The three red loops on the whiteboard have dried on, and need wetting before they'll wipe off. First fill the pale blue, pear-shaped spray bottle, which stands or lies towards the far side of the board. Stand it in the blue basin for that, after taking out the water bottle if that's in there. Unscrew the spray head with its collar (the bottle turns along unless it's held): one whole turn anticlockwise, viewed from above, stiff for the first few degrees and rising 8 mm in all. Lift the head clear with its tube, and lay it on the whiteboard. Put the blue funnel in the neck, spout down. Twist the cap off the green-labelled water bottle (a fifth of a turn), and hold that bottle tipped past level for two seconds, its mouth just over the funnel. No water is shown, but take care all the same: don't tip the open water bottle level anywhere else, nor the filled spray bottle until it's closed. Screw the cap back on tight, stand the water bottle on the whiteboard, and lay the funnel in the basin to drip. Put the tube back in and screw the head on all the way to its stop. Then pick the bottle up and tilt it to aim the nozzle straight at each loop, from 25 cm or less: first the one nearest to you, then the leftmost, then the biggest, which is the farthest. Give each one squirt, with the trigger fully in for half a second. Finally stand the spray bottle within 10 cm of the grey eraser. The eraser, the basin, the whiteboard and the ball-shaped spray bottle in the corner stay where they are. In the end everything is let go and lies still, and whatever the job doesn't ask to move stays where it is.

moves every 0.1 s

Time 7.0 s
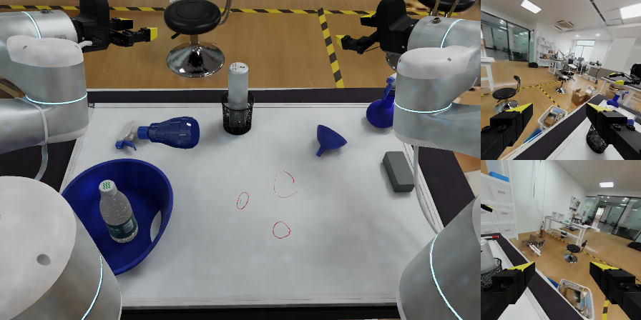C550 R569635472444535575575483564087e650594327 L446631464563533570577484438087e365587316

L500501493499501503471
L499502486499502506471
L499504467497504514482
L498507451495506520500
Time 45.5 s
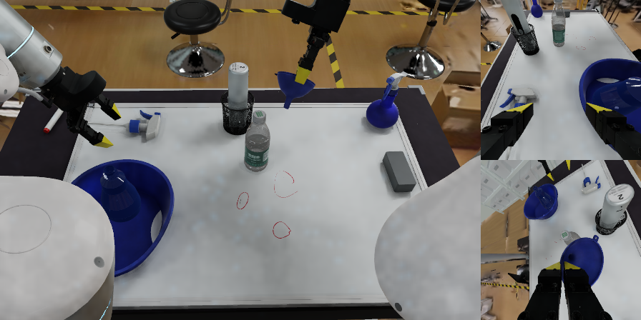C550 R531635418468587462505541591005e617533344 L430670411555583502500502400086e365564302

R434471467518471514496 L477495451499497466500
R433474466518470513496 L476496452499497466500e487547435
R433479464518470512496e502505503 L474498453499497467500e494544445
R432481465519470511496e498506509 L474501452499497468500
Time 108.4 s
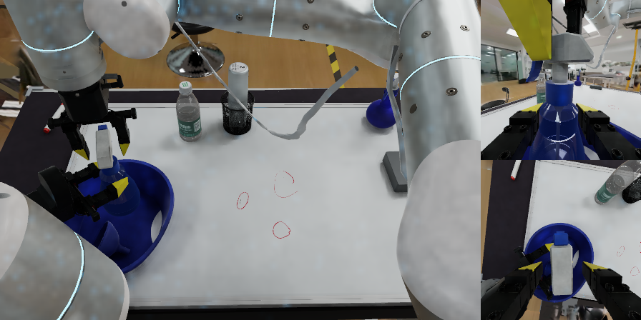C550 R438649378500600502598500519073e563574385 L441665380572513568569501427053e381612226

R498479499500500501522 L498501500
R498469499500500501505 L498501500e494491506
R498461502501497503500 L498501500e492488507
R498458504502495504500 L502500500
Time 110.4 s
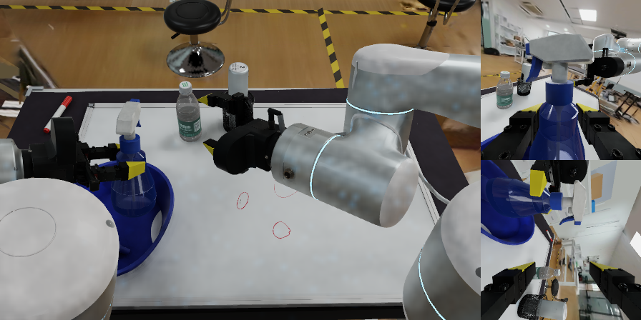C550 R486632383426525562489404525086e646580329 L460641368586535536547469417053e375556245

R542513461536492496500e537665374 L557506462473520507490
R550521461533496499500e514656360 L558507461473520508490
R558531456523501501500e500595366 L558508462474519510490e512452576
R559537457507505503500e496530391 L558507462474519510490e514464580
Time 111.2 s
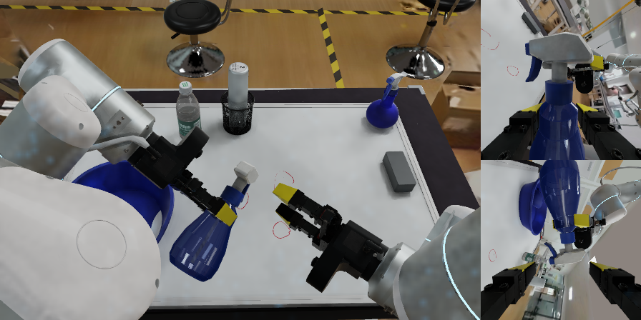C550 R520643346421498562486403479086e653613262 L502646339572557460531423445053e389523303

R519511467497502500500e497481476 L533502479488512508490e515504553
R511508479e500488492 L522500489494508504490
R503509488497500501500 L509500498498503502490
R502504496 L503500500
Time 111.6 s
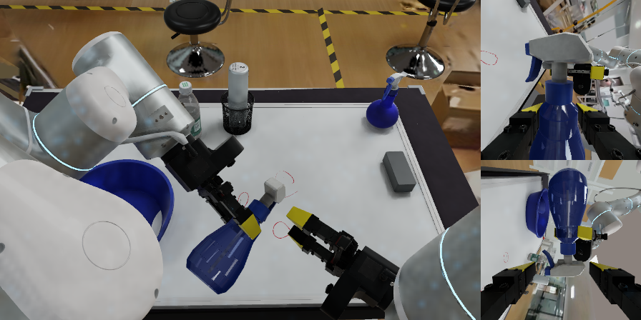C550 R524645339422499563485403480086e653608256 L510647333565557449531419449053e393523316

L500500502
L500500503
L500500502
L500500502
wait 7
R495500504 L500500500
R490500508 L500499499499500499490
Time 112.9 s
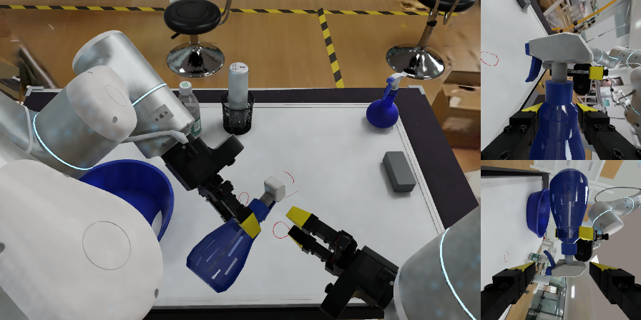C550 R523646340423500563485403481086e653610258 L510647334565557449531419449053e393524316

R480498515 L500498498498499499490
R474497519e501531532 L500498498498499499490e488511498
R474494518e500532534 L499499497e486513497
R475502512498498501500 L499499499498499498490
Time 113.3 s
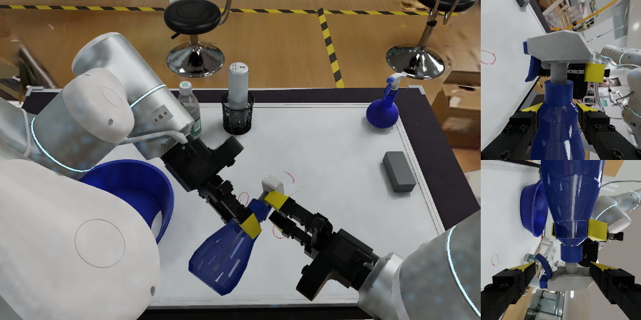C550 R514645347423500563484403481086e652620266 L510646333565555448530418451053e390526316

R484501509
R491498507
R496497503500499501460
R498496501500500501460e500504509 Le489511498
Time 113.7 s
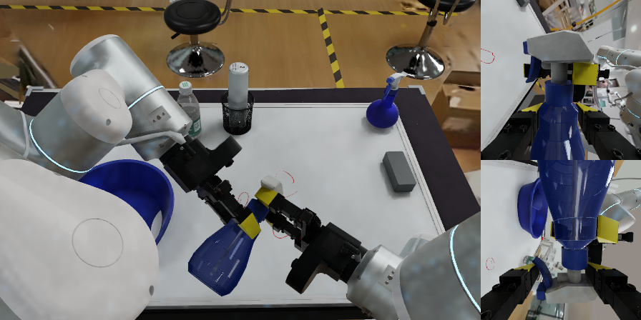C550 R512644349422499563484403480064e652624270 L509646333566554448530417452053e389527315

R498496500500500500460 Le488513497
R496500497498499501460
R498498498500499500460
R498497498500499500460
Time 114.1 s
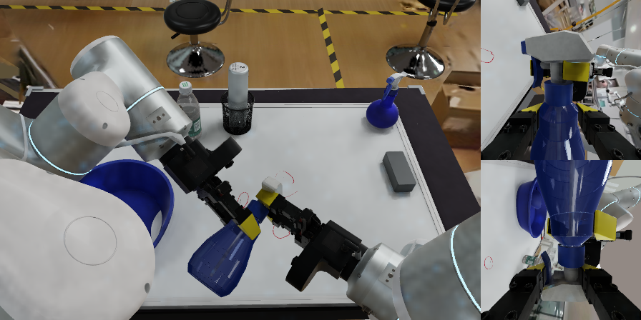C550 R511644349422500563485403481046e652624271 L509646333566554447530417453053e386530315

R498497498500500500460 Le493507498
R498498498 Le493507498
R498497498
R498498498
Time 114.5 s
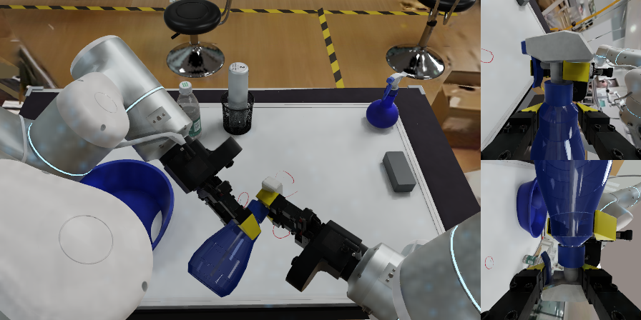C550 R511644349423500563484403481046e652624271 L509646333566554447529417453053e385532315

R498498498
R498498498
R498498499
R498498499
R498498499
R498498498
R498498498
R498498498
R498498499
R499498499
R499498498
R499498498
R499498498
R499499499500499501540
R499500499500499501540
R499502499500499500535
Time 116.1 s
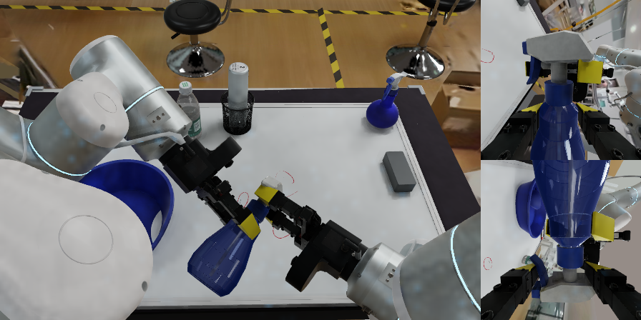C550 R511644349422499563485403481078e652624271 L509646333566554448530417453053e384532315

R500503500500500500515 Le493508498
R500503500 Le491511498
R500503501
R497503504 L496500503
